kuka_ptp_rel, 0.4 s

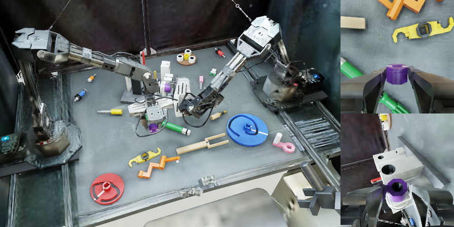R joints 15 35 6 -69 84 -125, 87 -10 90, 94 10 -33, -34 18 -92, 34. L joints -5 9 21 -16 60 92, -77 104 76, -24 -1 -97, 0 100 -1, 29. Camera -712 228 864, 64 -19 -74, -29 -96 0

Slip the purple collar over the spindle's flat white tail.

R: PTP_REL {A1 -0.04, A2 -0.11, A3 -0.07, A4 0.22, A5 -0.10, A6 -0.31}
R: GRIP(26.4)
L: PTP_REL {A1 0.14, A2 -2.05, A3 -2.24, A4 0.46, A5 3.92, A6 -1.16}
L: GRIP(0.0)
